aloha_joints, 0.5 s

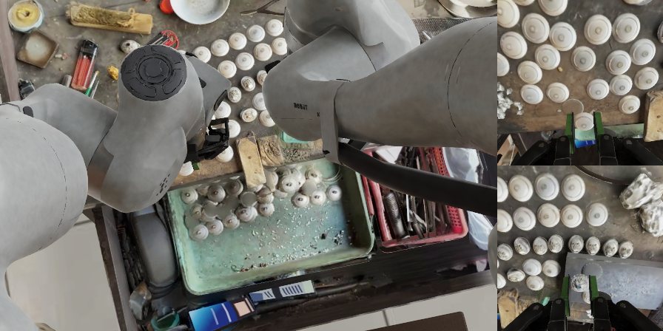R joints 15 22 8 -127 -7 149 10, 512 -89 45, 2 0 -100, 31 -95 1, 25. L joints -4 14 -20 -146 10 157 -38, 402 104 26, -2 0 -100, 9 -100 0, 26. Camera 118 30 1101, 24 -2 -97, -8 -100 0
[-0.078, 0.240, -0.356, -2.543, 0.172, 2.740, -0.655, 0.30, 0.254, 0.385, 0.142, -2.211, -0.119, 2.592, 0.181, 0.28]

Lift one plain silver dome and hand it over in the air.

[-0.043, 0.105, -0.423, -2.499, 0.072, 2.586, -0.403, 0.00, 0.259, 0.157, 0.180, -2.362, -0.052, 2.504, 0.220, 0.00]
